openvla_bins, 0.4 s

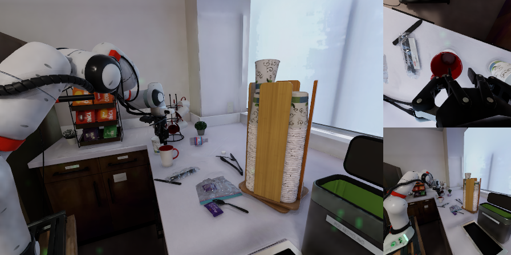R -169 91 1004, 10 98 20, -58 -10 81, 46. Camera 481, -5 -96 -27

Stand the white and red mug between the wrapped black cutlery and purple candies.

127 147 129 125 127 130 122
